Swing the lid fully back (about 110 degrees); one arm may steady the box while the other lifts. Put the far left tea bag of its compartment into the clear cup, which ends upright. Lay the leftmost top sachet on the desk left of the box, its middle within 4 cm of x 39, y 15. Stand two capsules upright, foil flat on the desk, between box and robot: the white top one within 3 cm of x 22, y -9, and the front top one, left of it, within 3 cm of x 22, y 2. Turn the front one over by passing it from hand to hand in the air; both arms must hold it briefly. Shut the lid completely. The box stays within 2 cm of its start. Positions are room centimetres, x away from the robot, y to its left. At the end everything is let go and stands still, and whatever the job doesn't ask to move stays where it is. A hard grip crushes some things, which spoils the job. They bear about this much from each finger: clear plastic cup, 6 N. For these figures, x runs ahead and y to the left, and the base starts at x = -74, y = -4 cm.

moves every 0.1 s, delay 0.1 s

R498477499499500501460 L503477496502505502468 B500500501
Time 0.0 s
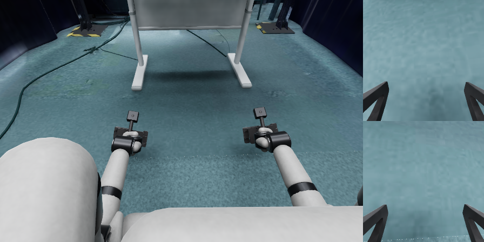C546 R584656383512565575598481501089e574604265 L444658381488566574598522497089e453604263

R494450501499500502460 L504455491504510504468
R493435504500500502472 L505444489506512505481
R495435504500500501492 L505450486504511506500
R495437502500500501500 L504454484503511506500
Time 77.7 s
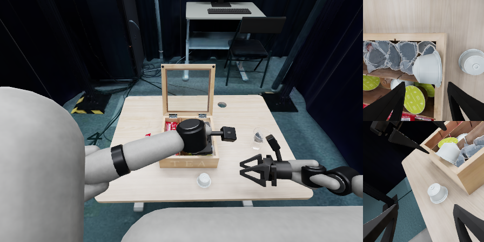C546 R548634322405525519531557576066e620560252 L520634342523594525499526403049e441576282

L503508504
L503508502
L503507503
L502508502
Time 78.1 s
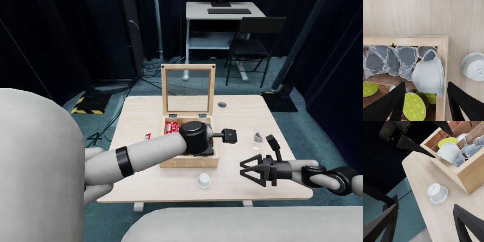C546 R548634322405525519531557576066e620560252 L522638343523594525498526403049e443578282

L502506503500498500500
L502506504
L501503503
L499504504
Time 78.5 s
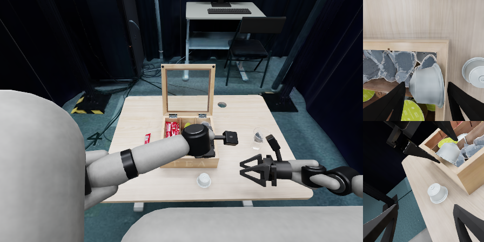C546 R548634322405525519531557576066e620560252 L523640343522594525499525403049e445580282

L500505505
L500504503
L500501502500500500495
L500499502500500500495
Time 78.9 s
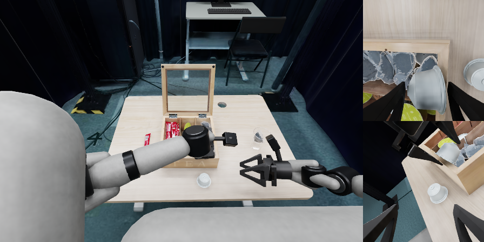C546 R548634322405525519531557576066e620560252 L523642344522594525499526403047e445580282

L499499502500499500492
L499499502500499500492
L499499501500499500492
L499499500500500500492
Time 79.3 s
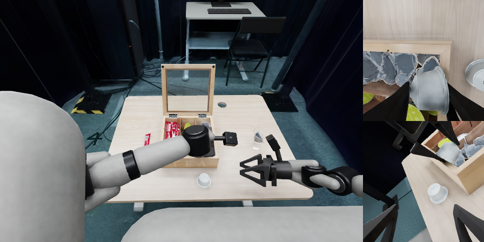C546 R548634322405525519531557576066e620560252 L523642344522594525499526403039e446580282

L500499500500500499495
L500499500500499500495
L500499501500499500506
hold
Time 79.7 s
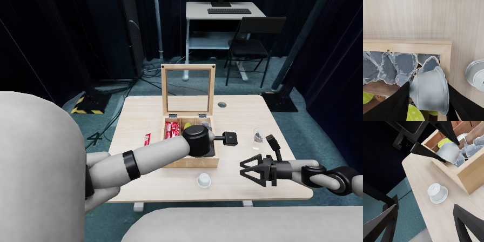C546 R548634322405525519531557576066e620560252 L523642344522594525499526403039e446581282

hold
hold
L500491501
L500484501
L498479503
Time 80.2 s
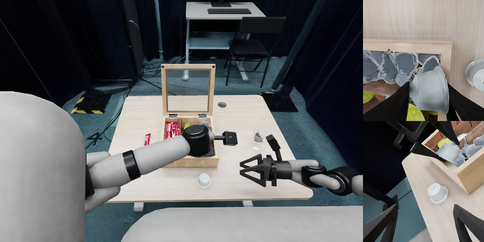C546 R548634322405525519531557576066e620560252 L523640345522594526500526404039e445579283

L497475505
L490482516499503501500
L486487528499505502500
L488493524500504503500
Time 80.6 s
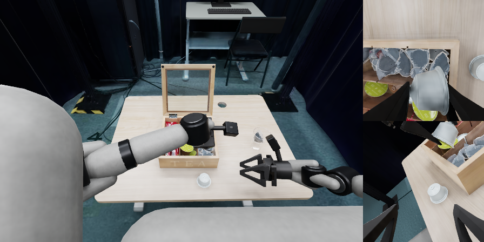C546 R548634322405525519531557576066e620560252 L521632351523594525496526404039e444575286

L489498522499505503500
L490499527498507503500
L487500526498505504500
L490496527499505503500
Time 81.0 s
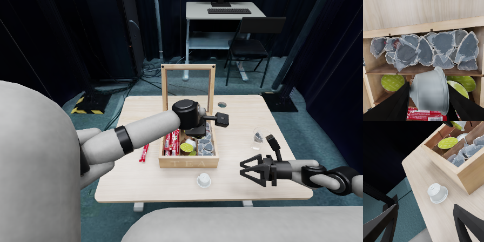C546 R548634322405525519531557576066e620560252 L514633362519596523489525404039e445571289

L493497527499507502500
L492497526499506502500
L493499521499505502500
L495502517499504502500
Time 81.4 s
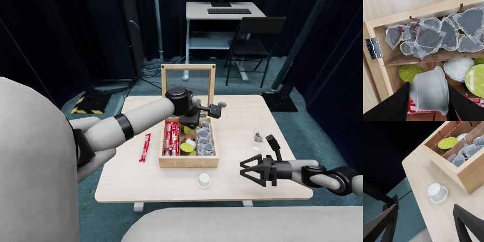C546 R548634322405525519531557576066e620560252 L511633372518596520480523405039e447568293

L497501515499503501500
L497500513500502501500
L498499508
L500501505
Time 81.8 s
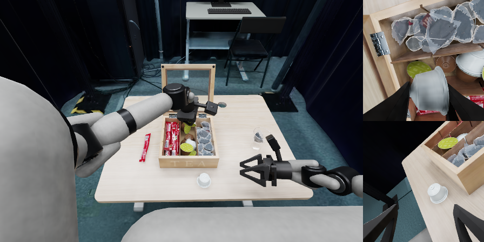C546 R548634322405525519531557576066e620560252 L510634376518597519477523405039e450567295

L499503505
L499504505
L499504505
L500504506
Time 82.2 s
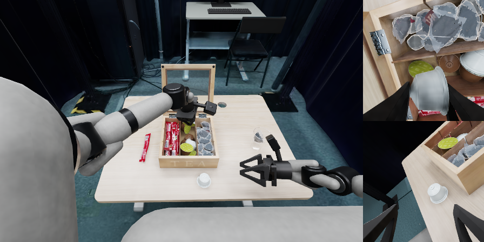C546 R548634322405525519531557576066e620560252 L509636378518597519477523405039e451567295

L500504506
L500501503
hold
hold
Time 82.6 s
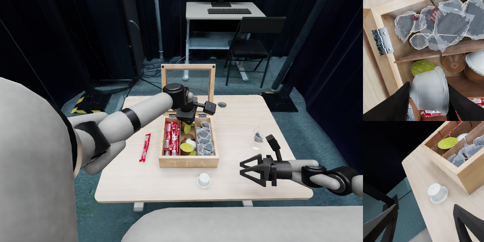C546 R548634322405525519531557576066e620560252 L509637380517597519477523405039e453568296

hold
L500508500499500502500
L501516499497498503500
L503519497497497502500
L504518497497498502500
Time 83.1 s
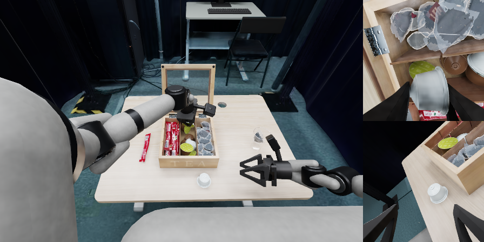C546 R548634322405525519531557576066e620560252 L509641380515597517478520405039e456568297

L501516499
L501514500
L502511500
L502511500
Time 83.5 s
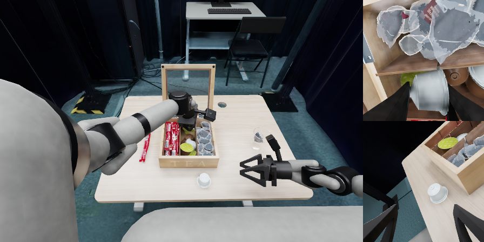C546 R548634322405525519531557576066e620560252 L509648379513598516479518404039e460570297

L502509500
L500508500
L501504500500500500514
L500501500500500500510
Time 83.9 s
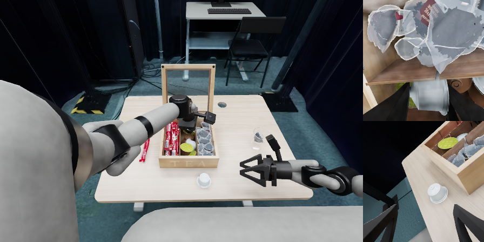C546 R548634322405525519531557576066e620560252 L509651380513598516479518404042e461571297

L501499500500500500505
hold
hold
hold
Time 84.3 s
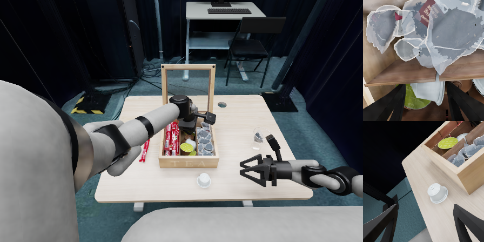C546 R548634322405525519531557576066e620560252 L510651380513598516479518404048e461571297

L499493499
L498486498
L497478496
L494475494
L493475487499494498519
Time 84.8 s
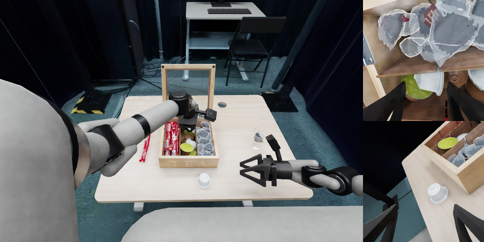C546 R548634322405525519531557576066e620560252 L510643379514598516479519404048e457570296

L493478480498489496519
L491489474496486495511
L491499471495484494500
L493503469494483494500
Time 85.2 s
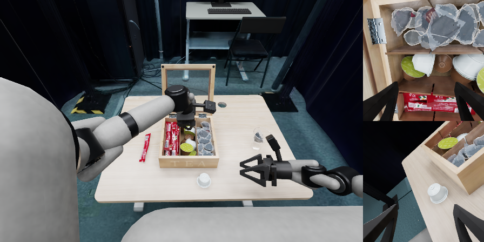C546 R548634322405525519531557576066e620560252 L507635372518597518500518402066e449571292

L494500471495483494500
L495498473496483493500
L494498473497483493500
L493501475497484494500
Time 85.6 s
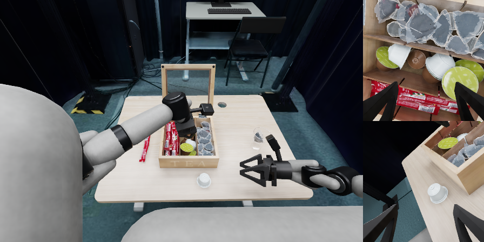C546 R548634322405525519531557576066e620560252 L505634362522596519526513404066e444576286

L496503476496487495500
L497503481496489497500
L499501488498494498500
L501503492499497499500
